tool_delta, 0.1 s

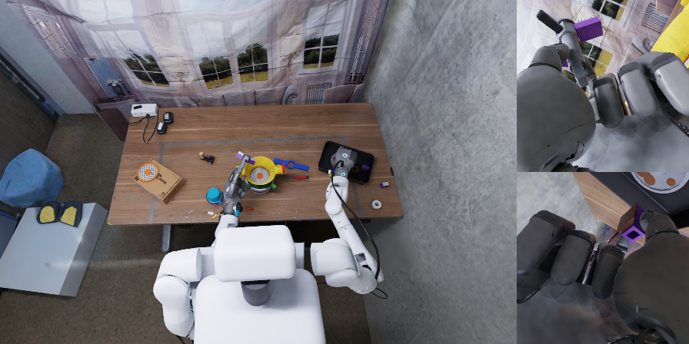R 399 1204 702, 35 85 40, -42 52 -74, 18, tips -47 -153 229, -47 -180 231, -17 -148 130, 6 -146 128, 25 -145 122. L -86 1076 570, 62 -52 58, 0 74 67, 17, tips -75 152 217, -76 177 217, -37 148 124, -17 150 123, 3 155 118. Camera 1335, -1 89 46, 100 1 0

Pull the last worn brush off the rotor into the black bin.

R513489521497502508482t500500500i500500500m500500500r500500500 L500500500500500500483t500500500i500500500m500500500r500500500
